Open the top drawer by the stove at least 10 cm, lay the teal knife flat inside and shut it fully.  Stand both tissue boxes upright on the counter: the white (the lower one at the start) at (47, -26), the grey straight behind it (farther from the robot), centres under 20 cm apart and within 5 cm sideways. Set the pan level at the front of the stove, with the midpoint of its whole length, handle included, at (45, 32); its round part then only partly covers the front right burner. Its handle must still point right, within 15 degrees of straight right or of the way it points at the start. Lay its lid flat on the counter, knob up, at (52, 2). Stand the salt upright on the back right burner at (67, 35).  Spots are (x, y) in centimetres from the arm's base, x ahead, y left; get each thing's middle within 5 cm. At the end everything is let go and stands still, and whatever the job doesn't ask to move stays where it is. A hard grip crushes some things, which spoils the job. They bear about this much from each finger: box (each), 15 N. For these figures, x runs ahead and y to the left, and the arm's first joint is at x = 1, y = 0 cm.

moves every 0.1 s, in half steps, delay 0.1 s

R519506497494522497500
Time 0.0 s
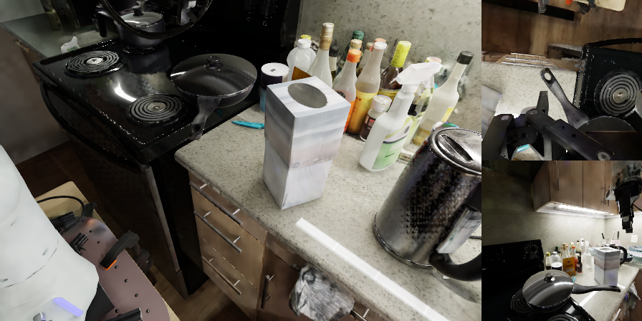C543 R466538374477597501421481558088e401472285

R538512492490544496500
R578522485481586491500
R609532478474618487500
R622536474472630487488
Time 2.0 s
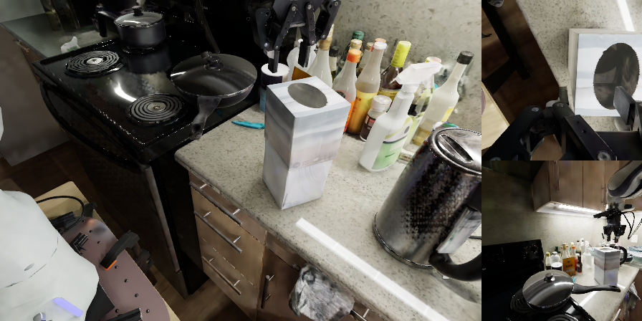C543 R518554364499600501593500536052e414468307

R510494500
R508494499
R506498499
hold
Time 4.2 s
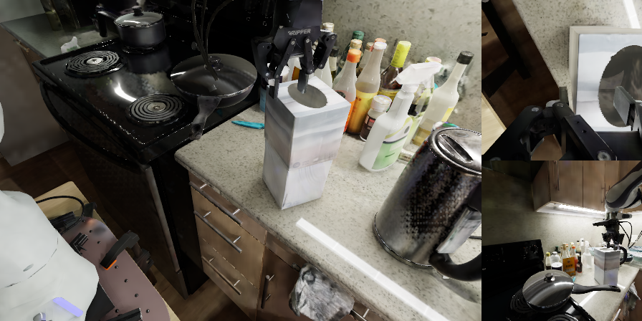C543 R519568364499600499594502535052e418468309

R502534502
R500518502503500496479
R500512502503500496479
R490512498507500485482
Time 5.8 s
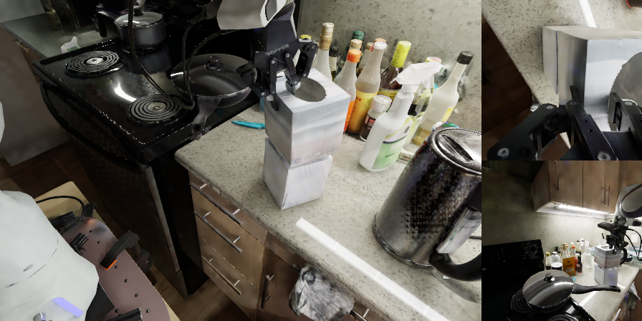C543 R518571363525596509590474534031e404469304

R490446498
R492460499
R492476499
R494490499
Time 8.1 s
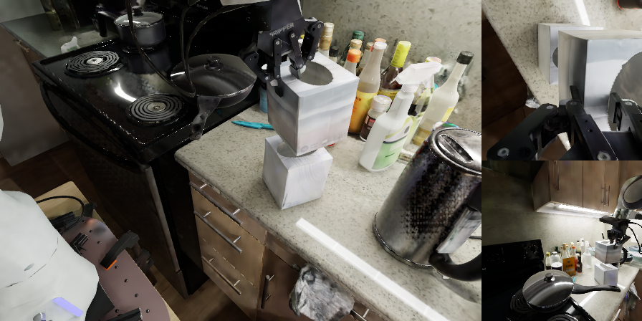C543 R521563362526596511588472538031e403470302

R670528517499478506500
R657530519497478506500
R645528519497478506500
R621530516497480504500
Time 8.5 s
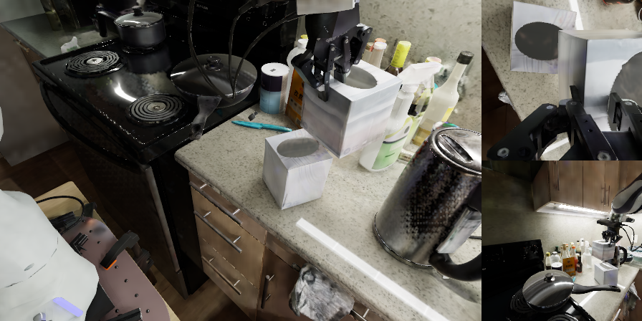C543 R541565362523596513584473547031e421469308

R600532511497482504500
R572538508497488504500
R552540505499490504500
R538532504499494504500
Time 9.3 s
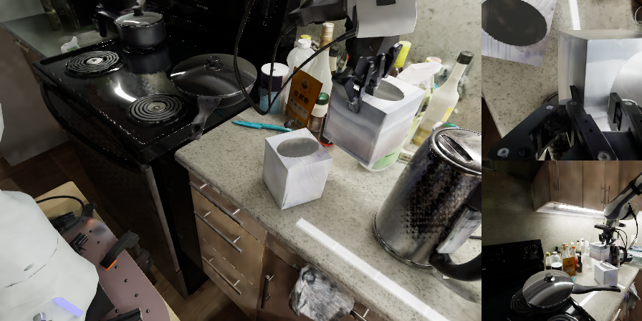C543 R554572363519597515580476555031e436471313

R520508503
R520508503
R518508501
R514506500
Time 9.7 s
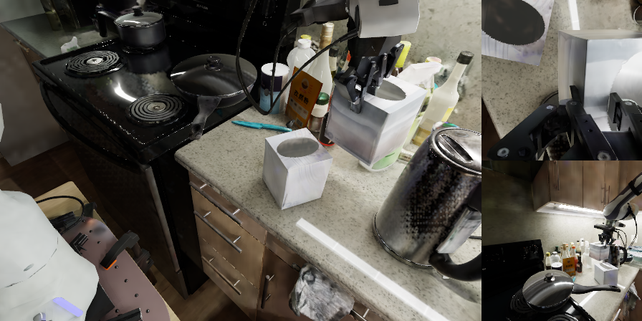C543 R555572364519597515579476556031e437472313

R508504501
hold
R497498504
R495498503
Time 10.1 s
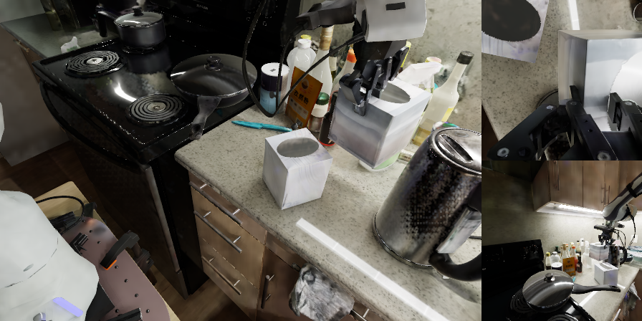C543 R557573364519597515579476556031e439472314

R496498501
R496498499
R496498497
R496498497
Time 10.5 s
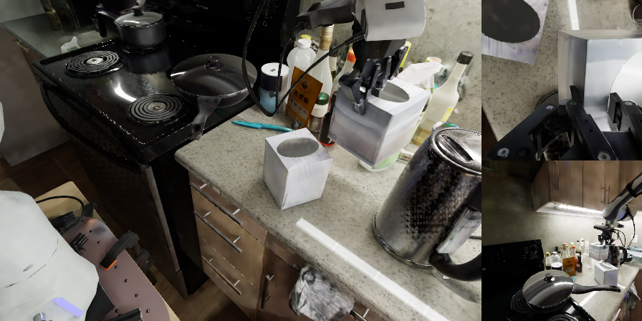C543 R557573364519597515579476556031e439472314

R496498497
R496498499
R496498499
R496524499
R498548500
R498588500
R502622500498500502500
R504630503
R506626503
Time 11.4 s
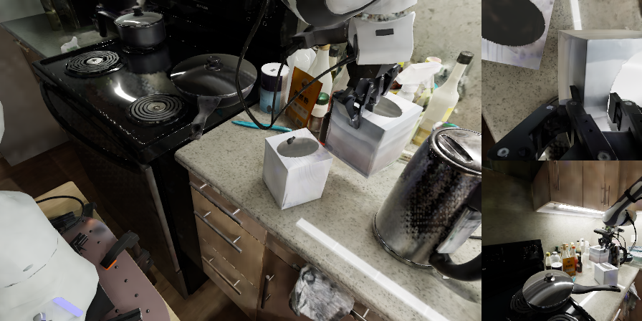C543 R556583364519597514580476555031e442474316

R507604505
R505584505498498502500
R505564507
R505548509498498502500
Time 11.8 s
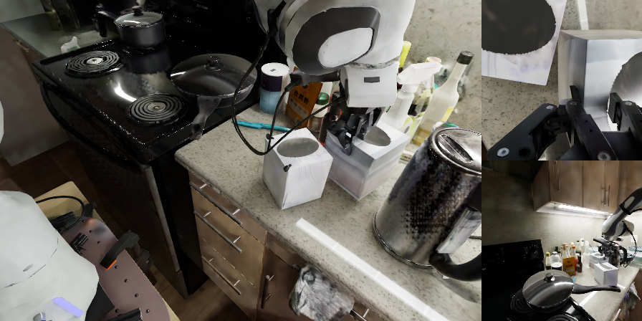C543 R557600363517598513580478555031e450477319

R507532509
R507520509
R509512510
R509508510
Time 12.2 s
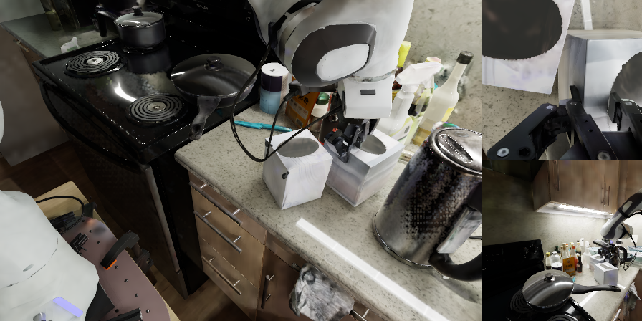C543 R556603363516598513581479555031e452478320

R509514510498498500500
R509522510
R510526510
R510526510
R511520508
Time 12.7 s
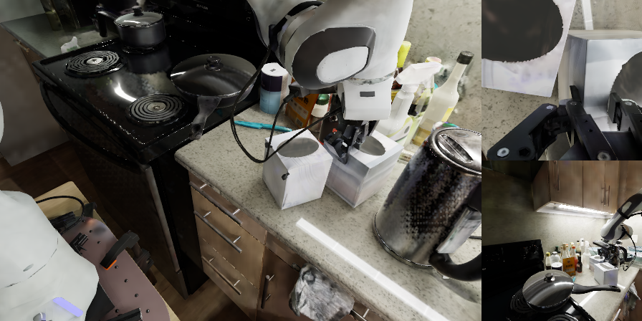C543 R556604364516598513581480556031e453479320

R511516508
R509512508487498514500
R507508505477498527500
R510508504475498528500
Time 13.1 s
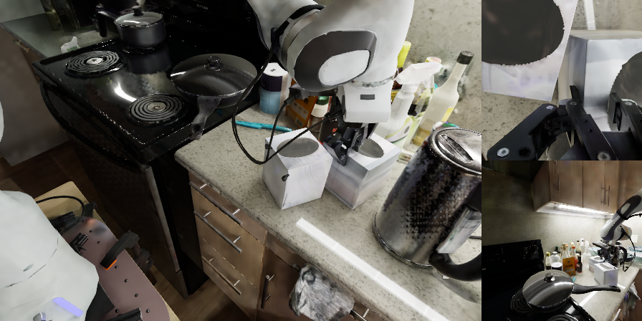C543 R556606364512599511581483556031e455480321

R516508501476500522500
R517512497482500513505
R515512492486500508505
R514510490489500504514
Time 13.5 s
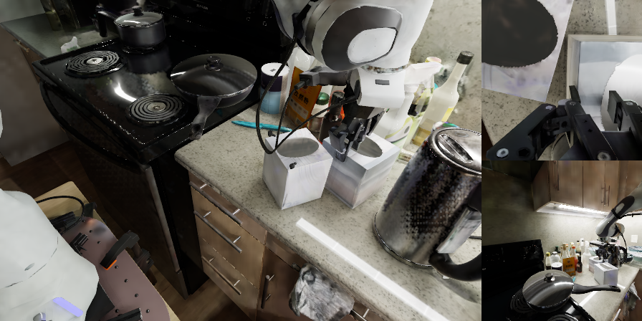C543 R556605366501600505581496558034e458482323

R510506490489500502510
R508506489489500502508
R508506489490500500500
R508508489490500500500
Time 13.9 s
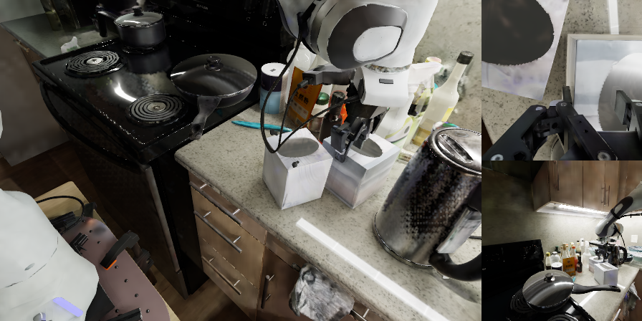C543 R556605366500600504581497558046e459483323

R506510489490500500500
R505510493492502501500
R505506497
R502504498
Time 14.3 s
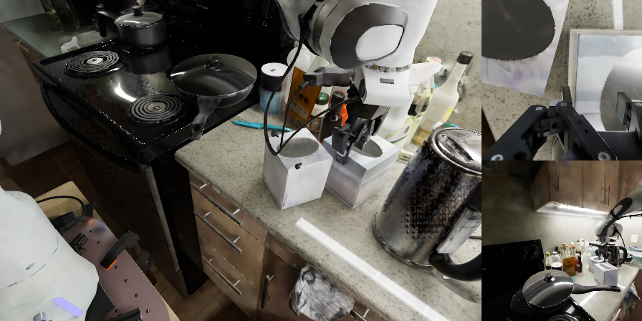C543 R557606364500600500581500558046e460484324

R502500500
hold
hold
hold
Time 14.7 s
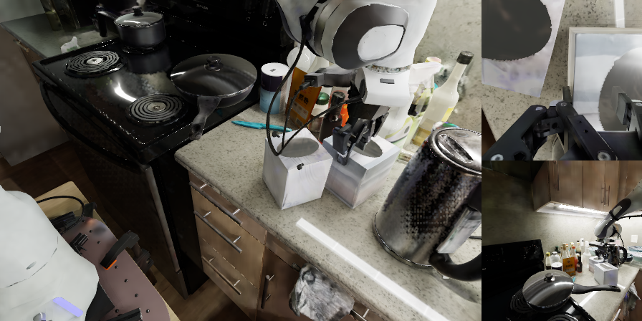C543 R557606364500600500582500558046e460484325

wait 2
R490480498
R484460499
R482434499502494500500
R480412497502488500500
R467420492502462498500
R456436486502440498500
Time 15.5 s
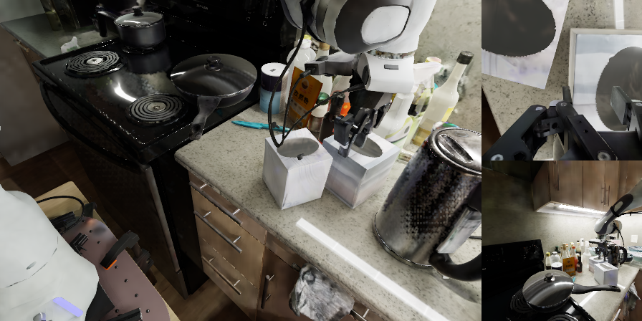C543 R557599365499600500580501560046e457482324

R436460481500414500500
R421474476500396500500
R411478475502386500505
R407474472502380500505
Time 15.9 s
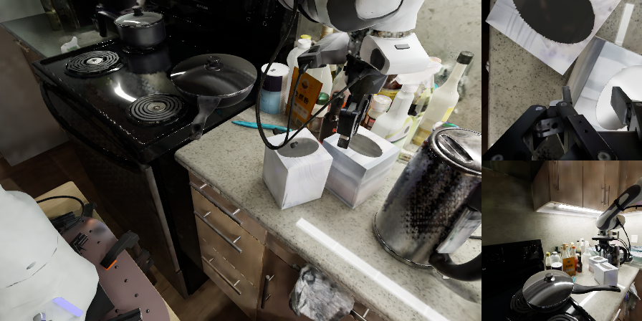C543 R551592363499600499550501587047e450478321

R410468470502382498505
R412466471504382499500
R421470472503402496500
R429476474503422496500
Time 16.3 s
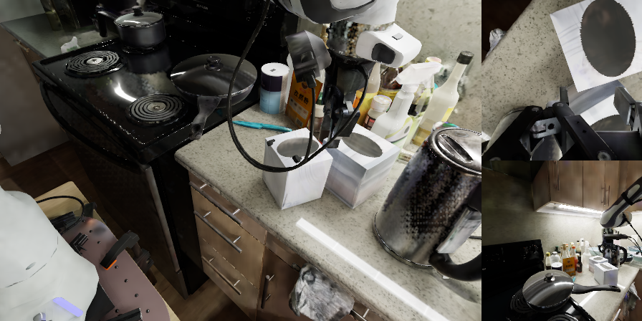C543 R541589360498600499494501600052e442474317

R449484479503450496500
R464490486503468496500
R477496490503482496500
R485498493503488496500
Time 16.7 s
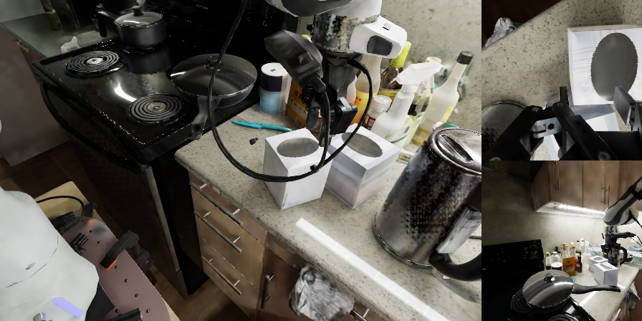C543 R535586358498600499469501595052e436471314

R487500494503492496500
R489498496503494496500
R492498497503496496500
R494496499
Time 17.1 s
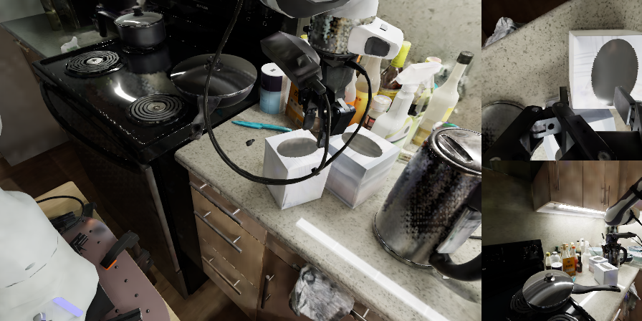C543 R534586357499600499467501594052e434471313

hold
hold
hold
hold
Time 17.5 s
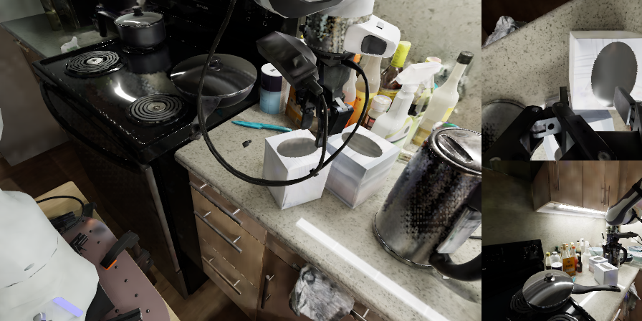C543 R533586357500600499466501594052e433471313

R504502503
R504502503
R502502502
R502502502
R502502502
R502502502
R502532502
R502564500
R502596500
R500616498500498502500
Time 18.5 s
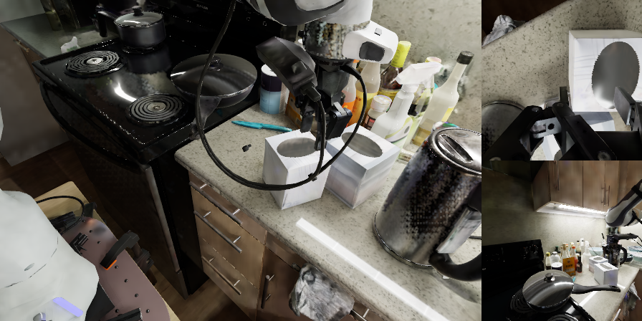C543 R533590357501600500466500594052e435471313

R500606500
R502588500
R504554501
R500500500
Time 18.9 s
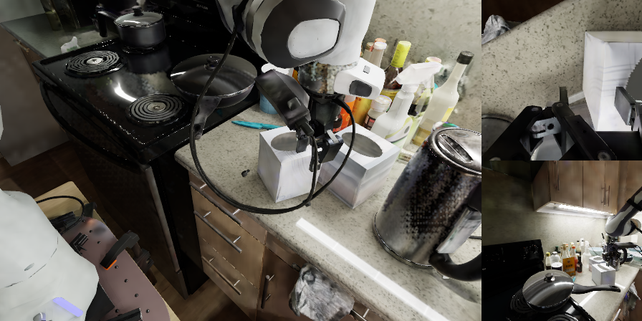C543 R533601357501600501466500594052e441473316

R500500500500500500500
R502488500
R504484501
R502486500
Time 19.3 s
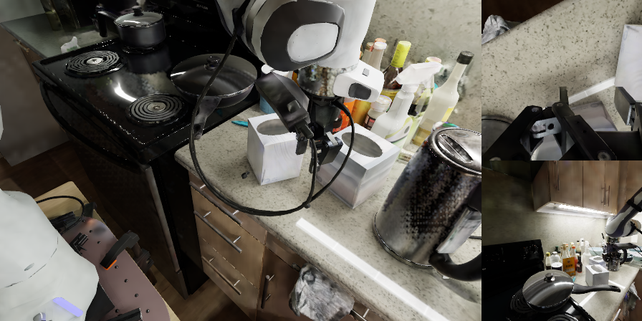C543 R533602357500600500466500594052e441473316

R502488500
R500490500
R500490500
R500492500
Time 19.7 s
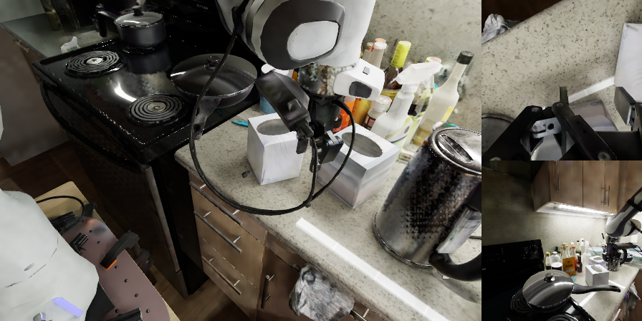C543 R533602357501600501466500594052e441473316

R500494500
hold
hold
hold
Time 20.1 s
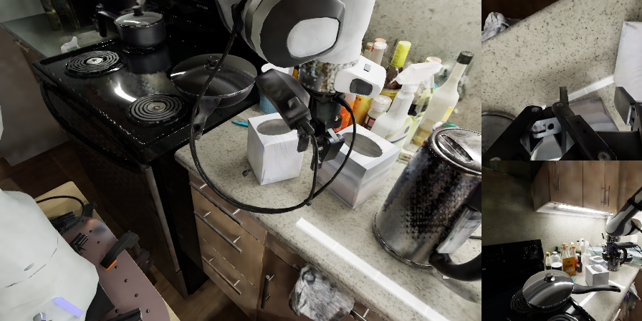C543 R533601357501600501466500594052e440473316

hold
R490476512
R485452526
R469442566500504500500
R452444603500506500500
